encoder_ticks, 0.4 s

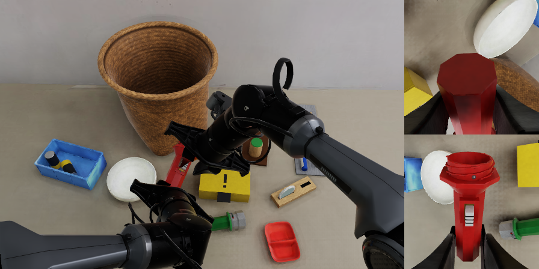R joints 34 110 -88 26 55 33, 345 1 182, 12 48 -87, -20 -85 -49, 25. L joints -62 110 -66 60 57 108, 319 48 114, 69 23 -68, 20 85 49, 34. Camera -15 -27 723, 63 1 -78, 2 -100 0
2431,3298,1049,2341,2674,2420,25,1342,3299,1301,2730,2696,3275,34

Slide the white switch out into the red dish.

2431,3308,1041,2340,2673,2420,24,1342,3300,1301,2730,2700,3275,0
